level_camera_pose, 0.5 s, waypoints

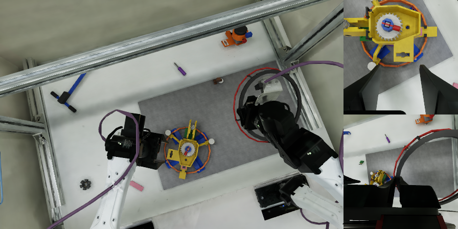R 223 727 155, -27 67 69, 96 19 20, 12. L -33 822 27, 29 96 1, -19 7 -98, 63. Camera 956, 0 98 19, 100 0 0
R556682289473567569596519520012 L492705257529596501481507402063

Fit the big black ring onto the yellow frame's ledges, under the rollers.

R540681274451571551579511560000 L486700255525593528464536414063
